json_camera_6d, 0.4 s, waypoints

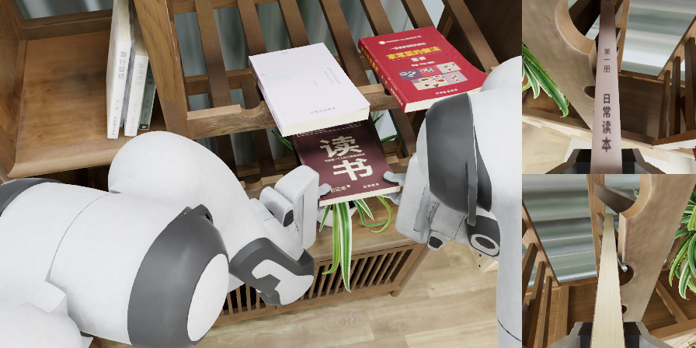R 253 19 951, -77 -41 48, 4 72 69, 17. L 124 43 934, 76 -47 45, -4 -72 -69, 17. Camera 449, 0 -55 -83
{"right": {"position": [0.253, 0.019, 0.951], "rotation": [0.632, -0.554, 0.542, 0.044, 0.724, 0.688], "gripper": 0.017}, "left": {"position": [0.124, 0.043, 0.934], "rotation": [-0.653, -0.501, 0.569, -0.044, -0.724, -0.688], "gripper": 0.017}}

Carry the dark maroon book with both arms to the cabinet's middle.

{"right": {"position": [0.251, -0.018, 0.896], "rotation": [0.629, -0.585, 0.512, 0.032, 0.678, 0.735], "gripper": 0.000}, "left": {"position": [0.121, 0.006, 0.880], "rotation": [-0.652, -0.541, 0.532, -0.034, -0.679, -0.733], "gripper": 0.000}}
